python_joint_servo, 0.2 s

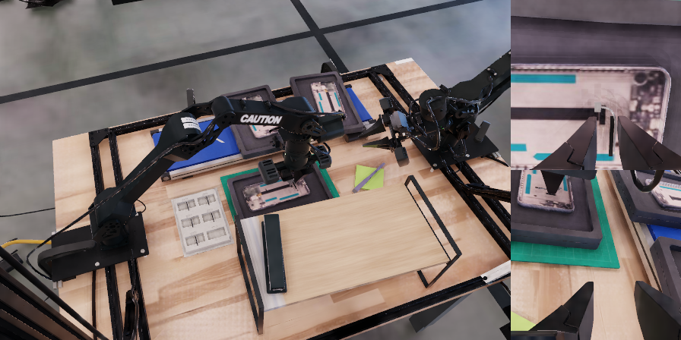R joints 8 34 1 4 23 -7, 37 -217 100, 28 85 -45, 94 -15 30, 23. L joints 3 139 115 -67 0 -89, 13 -5 40, 0 1 -100, 1 -100 -1, 11. Camera -526 279 894, 57 -19 -80, -32 -95 0
right.servo_j([0.136, 0.592, 0.011, 0.076, 0.400, -0.126])
right.gripper.move(0.023)
left.servo_j([0.049, 2.418, 2.015, -1.174, -0.003, -1.547])
left.gripper.move(0.011)

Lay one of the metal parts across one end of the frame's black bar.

right.gripper.move(0.022)
left.servo_j([0.049, 2.418, 2.012, -1.171, -0.004, -1.546])
left.gripper.move(0.024)
